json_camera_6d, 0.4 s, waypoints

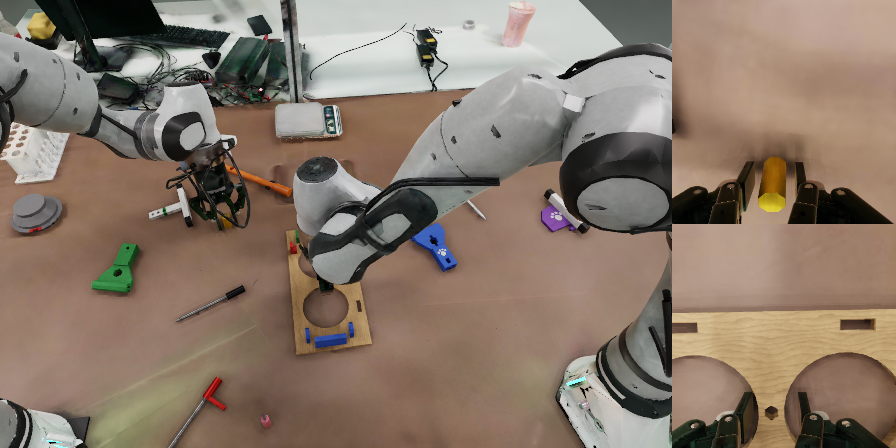R -26 132 972, 3 63 78, 14 77 -63, 41. L -272 -4 1076, 12 79 60, 91 -34 26, 37. Camera 857, 0 -62 -79
{"right": {"position": [-0.026, 0.132, 0.972], "rotation": [0.990, -0.125, 0.066, 0.138, 0.768, -0.625], "gripper": 0.041}, "left": {"position": [-0.272, -0.004, 1.076], "rotation": [-0.405, -0.511, 0.758, 0.906, -0.337, 0.257], "gripper": 0.037}}

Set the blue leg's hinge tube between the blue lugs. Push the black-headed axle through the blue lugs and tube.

{"right": {"position": [-0.014, 0.094, 0.926], "rotation": [0.966, -0.218, 0.137, 0.256, 0.754, -0.605], "gripper": 0.055}, "left": {"position": [-0.275, -0.044, 1.034], "rotation": [-0.306, -0.546, 0.780, 0.948, -0.254, 0.193], "gripper": 0.037}}
